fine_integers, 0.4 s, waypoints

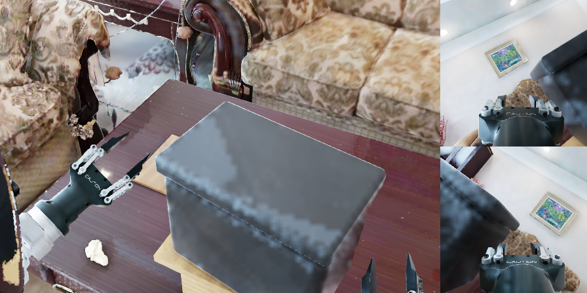R 422 -266 402, 96 25 11, 13 -77 62, 50. L 454 183 404, 95 -24 20, -10 -84 -53, 51. Camera -7 -229 937, 66 35 -66, 47 -88 0
42157,-26580,40231,17106,8530,20828,5028,45393,18335,40394,-16837,7411,-22302,5086

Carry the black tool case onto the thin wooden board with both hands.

42501,-25785,41858,14331,12344,18028,5020,47522,15933,41947,-12879,12444,-20070,5022
